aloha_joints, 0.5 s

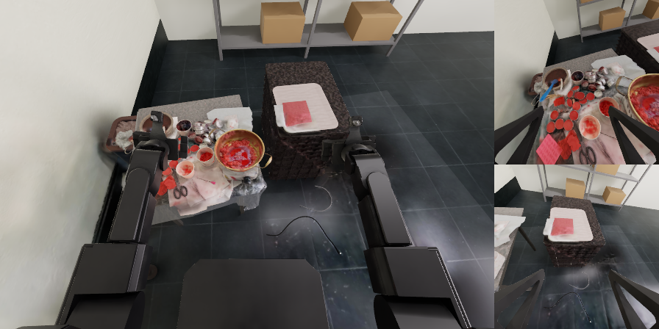R joints -5 10 0 -86 -1 1 34, 603 -280 210, 83 -9 -54, -1 -99 15, 99. L joints 6 -10 -1 86 -1 0 -35, 612 277 222, 84 10 -53, 0 -98 -18, 99. Torso joints 80. Base. Camera 219 24 730, 50 0 -87, 0 -100 0
[0.110, -0.169, -0.010, 1.510, -0.009, -0.007, -0.616, 0.99, -0.089, 0.168, -0.007, -1.498, -0.017, 0.016, 0.599, 0.99, 0.080, 0.000, 0.000, 0.000]

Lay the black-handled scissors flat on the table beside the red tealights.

[0.110, -0.169, -0.010, 1.510, -0.009, -0.007, -0.616, 0.99, -0.089, 0.168, -0.007, -1.498, -0.017, 0.016, 0.599, 0.99, 0.080, 0.024, -0.007, -0.011]
